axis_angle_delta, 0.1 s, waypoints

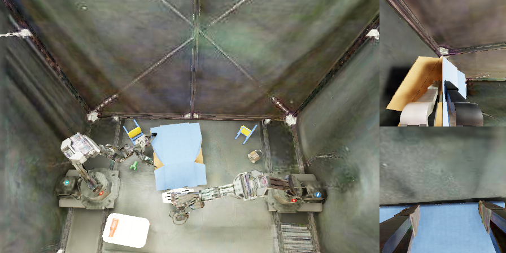R -4 69 23, 34 7 -94, -15 99 2, 52. L 273 199 101, 64 -71 -30, 5 -35 94, 3. Camera -234 23 1239, 44 -1 -90, 2 -100 1

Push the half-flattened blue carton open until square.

right position: 0.4 -0.4 -1.1; rotation: -0.71 -0.29 -0.64 1.2
left position: -1.7 0.0 1.7; rotation: -0.84 -0.52 0.15 0.3; gripper: 0.0
